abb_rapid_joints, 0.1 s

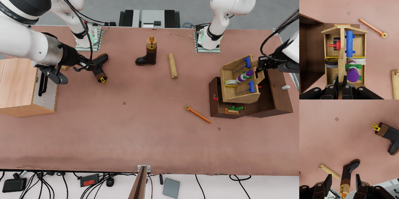R joints 3 11 18 -87 21 86 56, 490 -234 416, -33 32 -89, -60 -80 -6, 49. L joints -12 -10 14 -113 2 101 3, 494 547 397, -4 -1 -100, -5 -100 1, 9. Camera 836 32 936, -32 -1 -95, -2 100 0
T_ROB_R: MoveAbsJ [3.0,11.1,18.3,-87.4,21.0,86.2,56.0], vmax, fine, tool0;
T_ROB_R: g_MoveTo 49.3;
T_ROB_L: MoveAbsJ [-12.1,-10.2,13.8,-113.4,2.4,101.1,3.1], vmax, fine, tool0;
T_ROB_L: g_MoveTo 9.4;

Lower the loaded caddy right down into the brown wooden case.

T_ROB_R: g_MoveTo 50.2;
T_ROB_L: MoveAbsJ [-11.8,-11.7,14.3,-114.0,3.4,102.3,5.6], vmax, fine, tool0;
T_ROB_L: g_MoveTo 0.0;
